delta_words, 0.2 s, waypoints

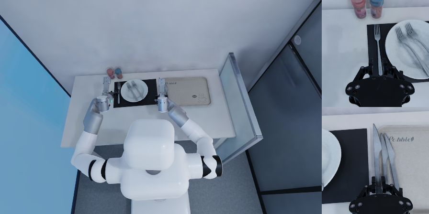R -7 1110 691, -4 71 70, 100 0 6, 14. L -346 1046 679, -2 67 74, 100 0 3, 21. Camera 1165, -1 88 47, 100 1 0

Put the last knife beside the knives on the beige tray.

R right 55 down 1 near 2 ccw 1 close 14 L right 0 tipaway 0 close 1
